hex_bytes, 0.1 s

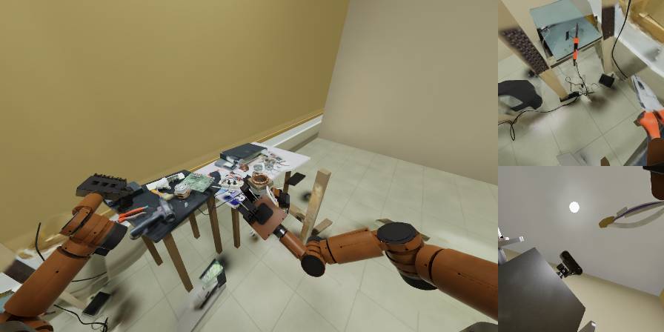R 44 355 421, 0 -93 -36, 99 6 -16, 60, tips -91 -69 153, -124 -146 147, -86 -150 149, -37 -90 42, -19 -109 35. L -622 558 546, -22 97 -14, -82 -10 56, 94, tips -94 65 156, -135 163 152, -111 184 148, -37 90 43, -19 109 35. Base. Camera 657, 0 53 85, 100 0 0

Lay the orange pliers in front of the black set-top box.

8008008008008008009D28008008008008008008008008008008008008008008007F67FD82180080080061A800800800800800800800800800800800800800800800800800800
